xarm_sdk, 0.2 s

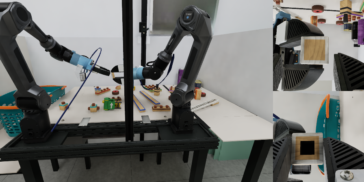R 238 3 178, 55 83 -13, 1 -17 -99, 31. L 232 38 193, 12 -90 -43, 99 14 -2, 50. Camera -494 -54 318, 95 -8 -31, -9 -100 0
right.set_servo_cartesian([237.9, 2.6, 177.9, -97.8, -6.0, -32.6])
right.set_gripper_position(271)
left.set_servo_cartesian([232.3, 37.9, 192.7, -177.9, 64.6, 99.9])
left.set_gripper_position(446)

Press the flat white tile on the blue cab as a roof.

right.set_servo_cartesian([238.0, 2.6, 178.0, -97.8, -6.0, -32.6])
right.set_gripper_position(0)
left.set_servo_cartesian([238.4, 31.4, 184.8, -180.1, 64.3, 98.7])
left.set_gripper_position(439)
